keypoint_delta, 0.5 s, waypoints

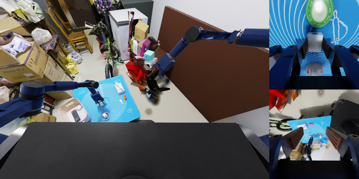R 157 506 457, -39 92 -1, 25 10 -96, 58. L -380 927 404, 8 98 -15, 88 0 47, 34. Base. Camera 947, 1 84 54, 100 -1 0

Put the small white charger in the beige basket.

R501499500499501505501501497 L469409469486497490549498515 B500500499
